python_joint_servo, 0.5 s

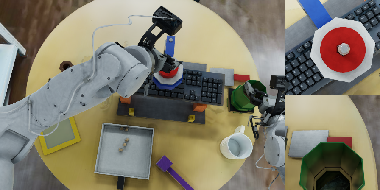R joints -69 -28 61 -108 -30 25 17, 549 -330 223, 93 7 -37, 8 -100 0, 114. L joints 20 -67 -34 -96 35 26 -67, 552 7 324, 60 -38 -70, -53 -85 1, 90. Camera 221 22 918, 31 5 -95, 16 -99 0
right.servo_j([-1.207, -0.493, 1.056, -1.882, -0.520, 0.444, 0.301])
right.gripper.move(0.114)
left.servo_j([0.347, -1.166, -0.592, -1.672, 0.608, 0.446, -1.176])
left.gripper.move(0.090)

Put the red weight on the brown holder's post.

right.gripper.move(0.115)
left.servo_j([0.325, -1.207, -0.579, -1.653, 0.616, 0.461, -1.189])
left.gripper.move(0.091)
